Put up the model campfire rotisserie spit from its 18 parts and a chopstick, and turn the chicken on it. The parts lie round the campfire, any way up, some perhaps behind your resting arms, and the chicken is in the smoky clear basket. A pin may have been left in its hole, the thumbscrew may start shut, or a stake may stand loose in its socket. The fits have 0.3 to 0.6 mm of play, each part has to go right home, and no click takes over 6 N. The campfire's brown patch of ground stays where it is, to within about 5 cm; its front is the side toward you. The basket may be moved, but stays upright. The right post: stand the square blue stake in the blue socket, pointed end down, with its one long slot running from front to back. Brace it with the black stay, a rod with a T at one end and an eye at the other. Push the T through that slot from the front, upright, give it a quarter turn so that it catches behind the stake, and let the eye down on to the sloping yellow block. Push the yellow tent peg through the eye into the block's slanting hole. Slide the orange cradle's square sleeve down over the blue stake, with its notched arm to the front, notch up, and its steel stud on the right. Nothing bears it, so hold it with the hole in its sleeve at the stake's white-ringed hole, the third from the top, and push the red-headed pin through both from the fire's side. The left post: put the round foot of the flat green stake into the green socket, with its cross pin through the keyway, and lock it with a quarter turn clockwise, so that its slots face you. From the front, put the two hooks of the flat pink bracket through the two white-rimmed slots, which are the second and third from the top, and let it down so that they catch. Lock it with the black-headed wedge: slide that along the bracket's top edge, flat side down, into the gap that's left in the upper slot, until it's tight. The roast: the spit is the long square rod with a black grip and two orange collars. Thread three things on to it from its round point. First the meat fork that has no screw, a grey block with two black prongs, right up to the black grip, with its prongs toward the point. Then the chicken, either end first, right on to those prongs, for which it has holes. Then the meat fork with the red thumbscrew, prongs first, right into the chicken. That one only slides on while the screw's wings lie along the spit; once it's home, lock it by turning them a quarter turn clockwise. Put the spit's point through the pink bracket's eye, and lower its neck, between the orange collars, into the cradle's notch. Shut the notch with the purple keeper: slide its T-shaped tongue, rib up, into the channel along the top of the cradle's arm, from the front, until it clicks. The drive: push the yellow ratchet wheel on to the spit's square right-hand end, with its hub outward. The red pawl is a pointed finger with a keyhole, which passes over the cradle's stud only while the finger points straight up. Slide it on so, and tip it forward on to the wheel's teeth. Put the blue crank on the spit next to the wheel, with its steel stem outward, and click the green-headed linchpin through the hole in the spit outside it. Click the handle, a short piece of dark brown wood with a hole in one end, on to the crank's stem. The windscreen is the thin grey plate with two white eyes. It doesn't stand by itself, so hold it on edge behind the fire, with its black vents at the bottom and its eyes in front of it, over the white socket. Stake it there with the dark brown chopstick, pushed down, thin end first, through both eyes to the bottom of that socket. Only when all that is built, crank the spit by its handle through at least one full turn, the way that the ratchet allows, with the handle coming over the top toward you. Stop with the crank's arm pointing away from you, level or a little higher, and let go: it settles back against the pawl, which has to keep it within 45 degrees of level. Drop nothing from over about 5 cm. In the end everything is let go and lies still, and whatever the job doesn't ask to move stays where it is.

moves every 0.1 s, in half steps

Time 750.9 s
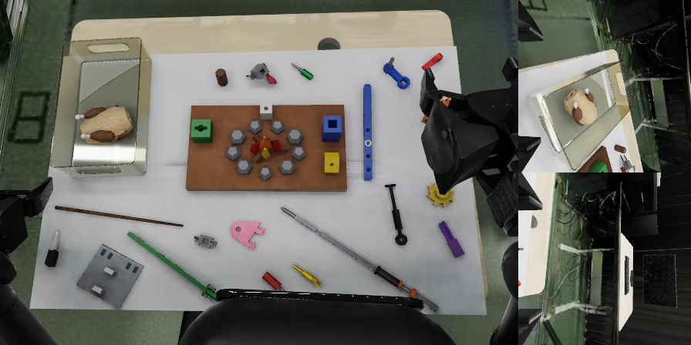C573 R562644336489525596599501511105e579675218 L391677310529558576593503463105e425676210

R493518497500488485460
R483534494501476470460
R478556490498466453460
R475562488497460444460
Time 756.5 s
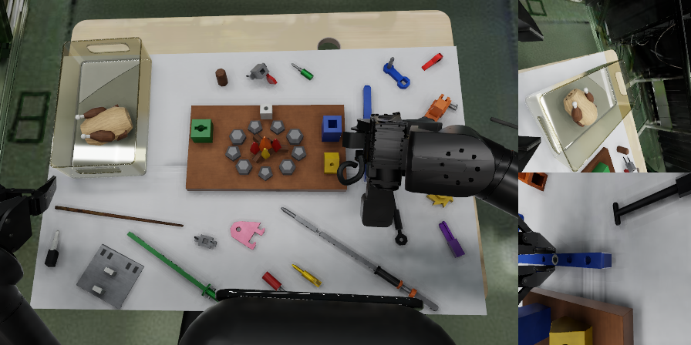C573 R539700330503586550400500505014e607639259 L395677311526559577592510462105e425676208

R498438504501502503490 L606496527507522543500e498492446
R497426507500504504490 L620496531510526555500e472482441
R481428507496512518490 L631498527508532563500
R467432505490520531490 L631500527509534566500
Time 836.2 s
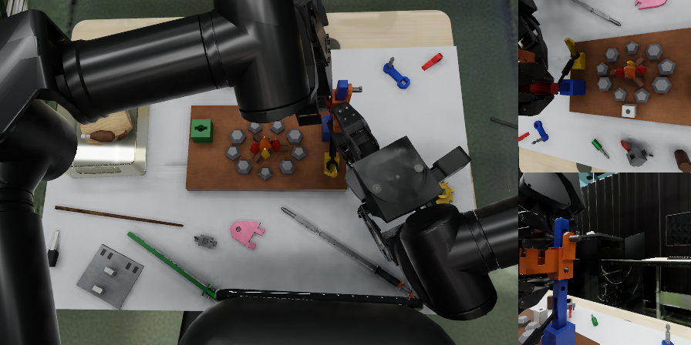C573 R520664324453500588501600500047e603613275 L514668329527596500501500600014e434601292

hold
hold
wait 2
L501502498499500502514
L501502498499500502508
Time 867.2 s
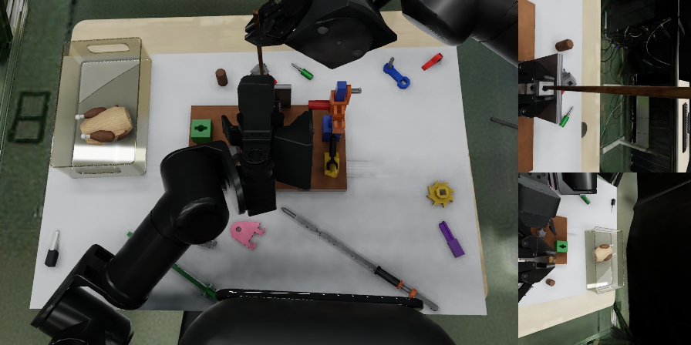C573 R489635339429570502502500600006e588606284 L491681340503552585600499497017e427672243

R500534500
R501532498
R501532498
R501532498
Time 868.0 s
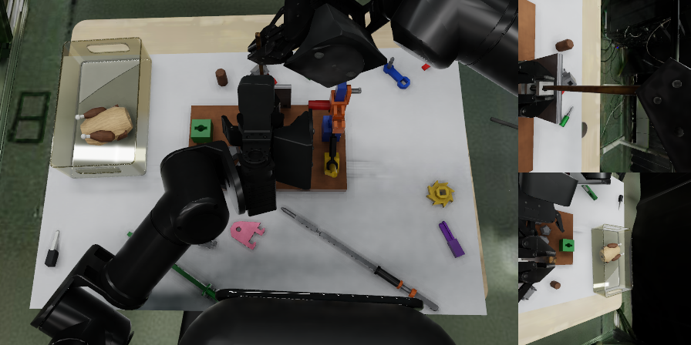C573 R489647339429570502502500600006e589612283 L491681340503552585600499497017e427672243

R502524501
R502524501
R500518500
R500512500
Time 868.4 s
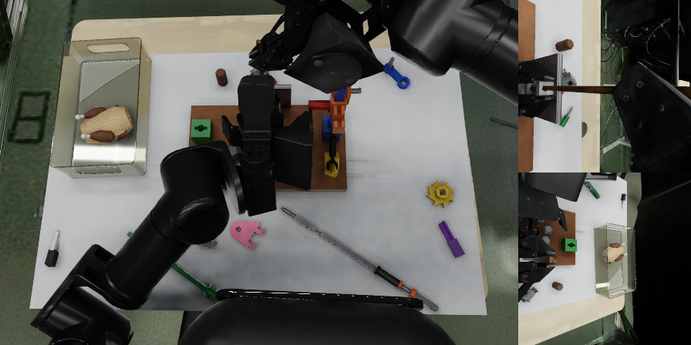C573 R489650339429570502502500600006e589614283 L491681340503552585600499497017e427672243

R500504500
R500500500
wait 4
R502500501498500499515 L502500501500500500514
R500500500498500499515 L500500500500500500508
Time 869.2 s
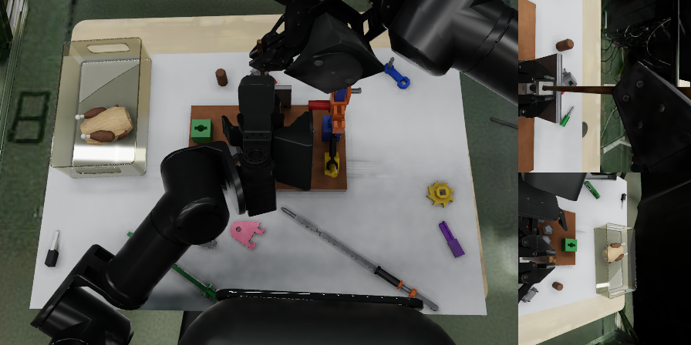C573 R489651339429571502502500600012e589614283 L491682340503552585600500497021e427672243

R500500500500500500512 L499500502500500500506
L498498504
L497496505
L497496505
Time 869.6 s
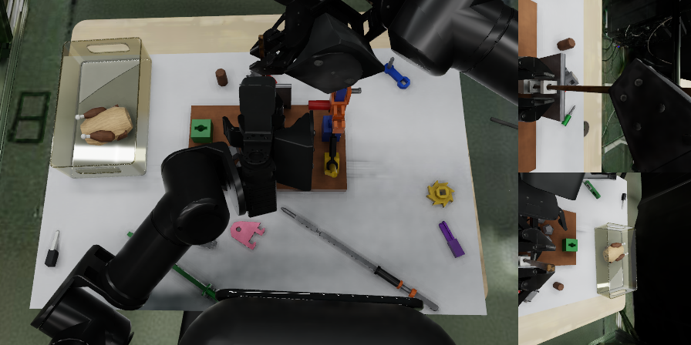C573 R489651339429571502502500600019e589613283 L492682339503552585600500497024e427672243

L497496505
L497494505
L497494505
R512488499 L495484487
R523476498 L495470469
R533464500 L488460450500508500500
R537458502 L479458442500516500500
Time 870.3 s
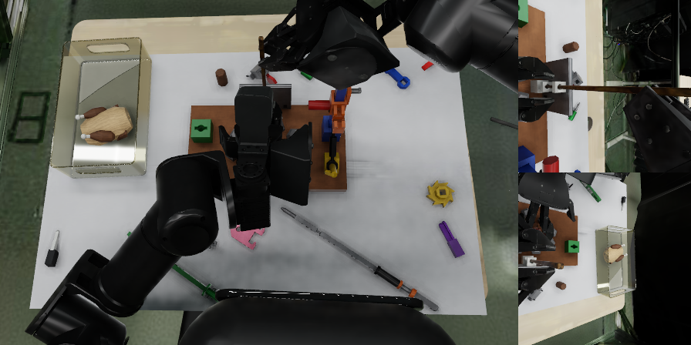C573 R494646339429570501502500600020e592612282 L491677331507553584600500492024e422671240

R532462502 L458458434501534503500
R528468502 L449462425500552504500
R516484499 L440468430500562509500e356426460
R506494501 L442476436500566509500e359402452
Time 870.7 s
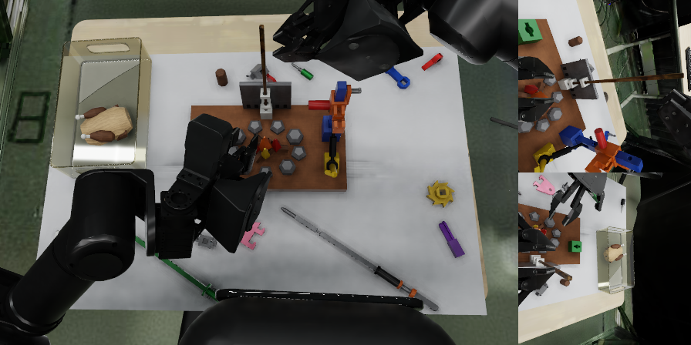C573 R498642339429570502502500600020e595609280 L482672315539556573588502452024e398659233

L441486442500564509500
L442492444502564510500
L446502444500568509500
L448508441498572510500e425346461
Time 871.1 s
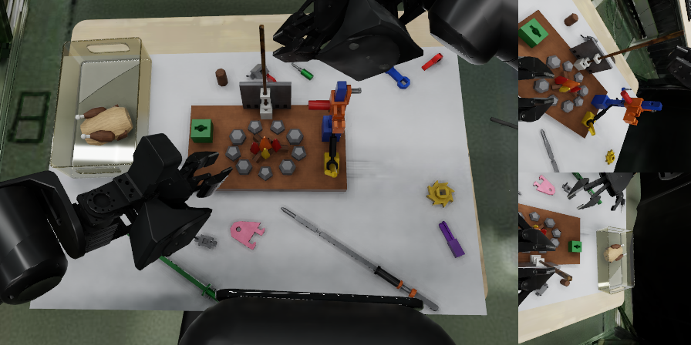C573 R498642339429570502502500600020e595609280 L473671303566559547555504417024e376634224

L446516440497574512500e453374474
L445520442499572513500
L446526444498568510500
L448528445498568510500
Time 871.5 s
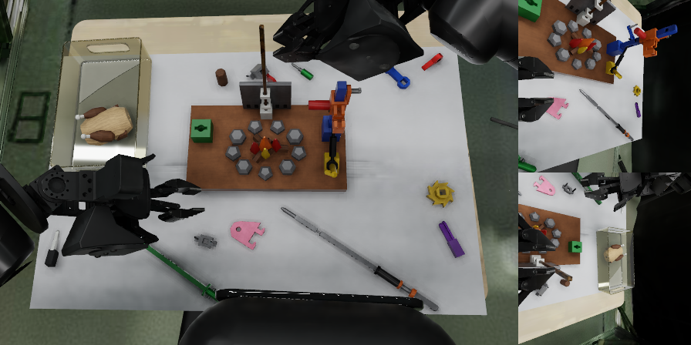C573 R498642339429570502502500600020e595609280 L464675290577564505503505400024e370616222

L443538443498566510500
L441546437496566509500e502396580
L441560433494560508500
L441566428496558509500
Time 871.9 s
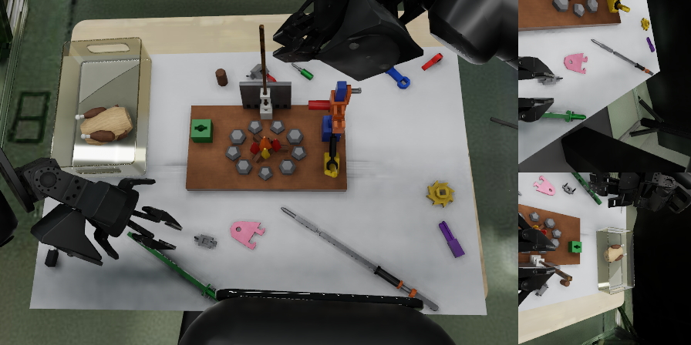C573 R498642339429570502502500600020e595609280 L453684276567568469457502410024e371601235

L463562441497540507500
L488552459498522504500
L504536473500510500500
L508526482
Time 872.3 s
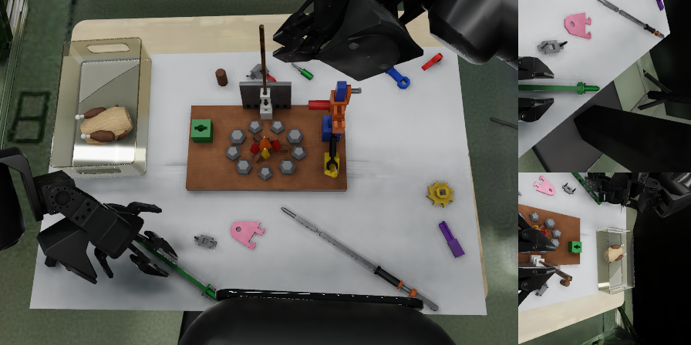C573 R498642339429570502502500600020e595609280 L450694267560569459444500417024e374599244

L507512494
hold
L501498503
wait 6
L511510496
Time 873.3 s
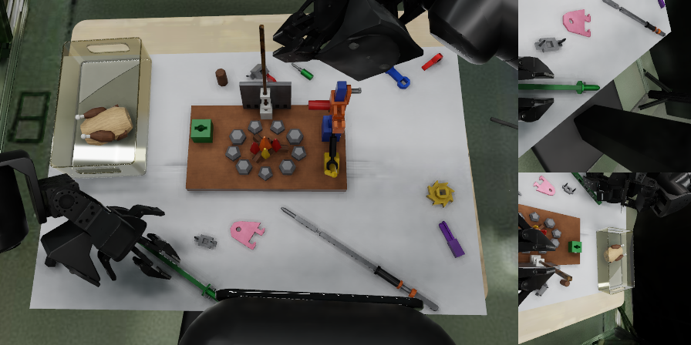C573 R498642339429570502502500600020e595609280 L451695267560569459444500417024e375599246

L520520490
L523524484
L521524483
L516520485
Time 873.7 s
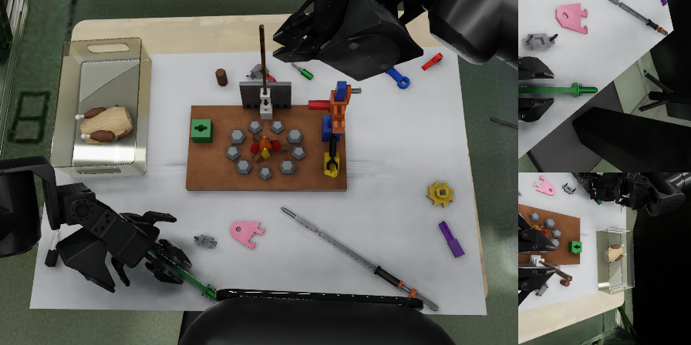C573 R498642339429570502502500600020e595609280 L455699265560569460444500417024e376600250

L512516488
L507508494
L502504496
hold
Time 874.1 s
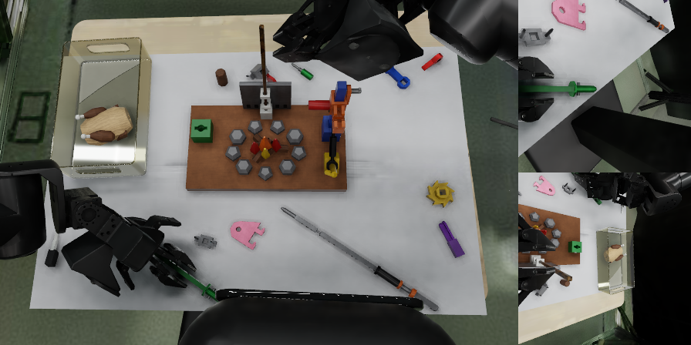C573 R498642339429570502502500600020e595609280 L456701264560569459444500417024e377601251

hold
L500500500500502500476
L500500500500502500476
L500500500500500500485
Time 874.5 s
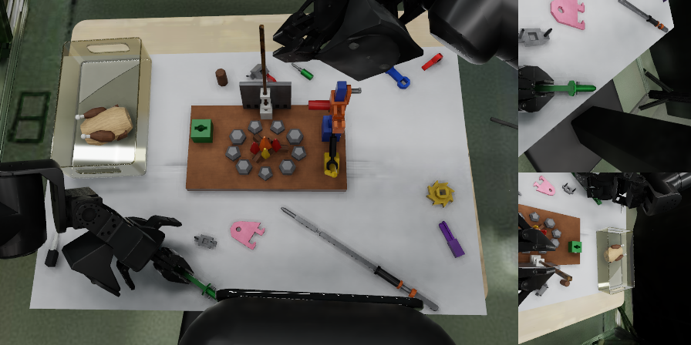C573 R498642339429570502502500600020e595609280 L456701264560569459443500418008e377601251

L500502500500500500493
L500502500500500500493
L500502500500500500493
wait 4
R516520503501488487500 L500478500
R532542506502478477500 L503456499
R542558513503470464500 L506432505502500496493
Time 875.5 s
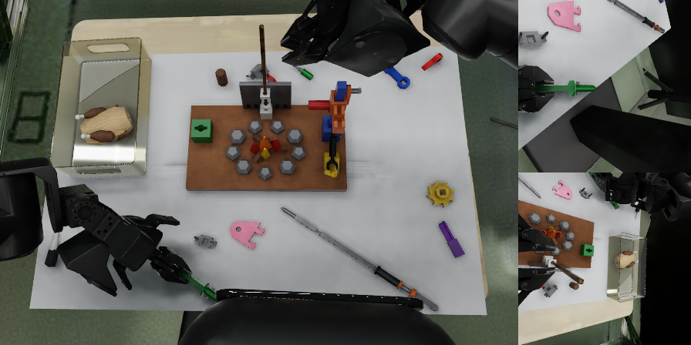C573 R502647339438578494490499600020e593607282 L456695263560569459443500418008e375600247

R547562513504464458500 L507424508
R547560513506460454500 L511410529511498490493
R549558514507458452500 L517400545518498484493e475530420
R548558516506460454500 L520388562526498477493
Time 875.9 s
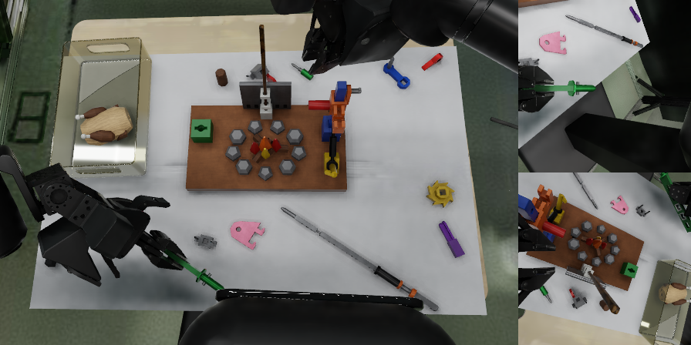C573 R512659341469594484462504592020e585602286 L458677270565567465444511418008e371602234

R548560516505462456500 L522378572532500473493
R545556512503470464500 L519374568539504474493
R540550510502476472500 L515372562545508474493
R523528506500488485500 L514380551552514478493
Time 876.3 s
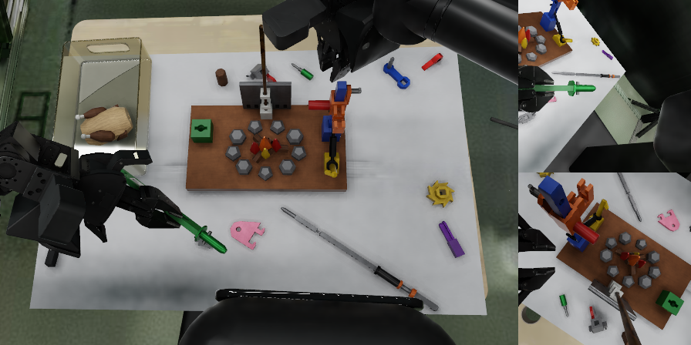C573 R520668344495598482446512583020e577602288 L462653282576562480446543428008e370607227

R508510502500496496500 L509388542557518482493
L510414535557520491493
L508438535557518500493
L510468535557516511493
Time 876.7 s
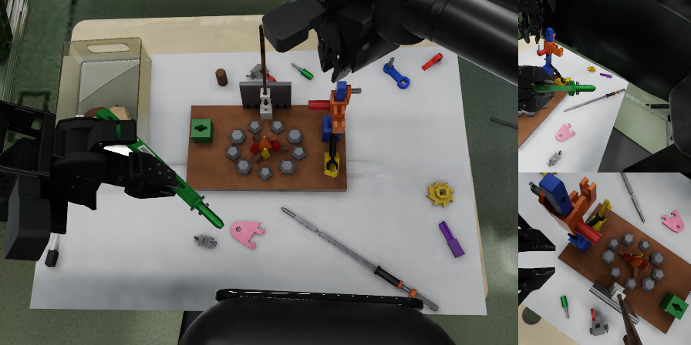C573 R520669344496598482445513582020e577602288 L464638290577564495440569459008e370602229

L512486541557514515493
L514506546555512523493
Re496486500 L514520551552508531493
Re496486500 L513534557549504536493
